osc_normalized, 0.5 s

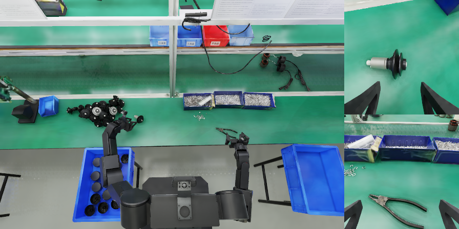R 418 -389 126, 94 0 -34, 1 -100 2, 99. L 529 314 97, 50 -58 -64, -54 -79 28, 53. Camera 65 58 1302, 39 -2 -92, -2 -100 1

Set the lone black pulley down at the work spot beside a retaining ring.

[0.004, 0.002, 0.001, 0.000, 0.000, 0.000, -0.99, 0.056, 0.048, -0.005, -0.034, 0.087, -0.129, -0.05]
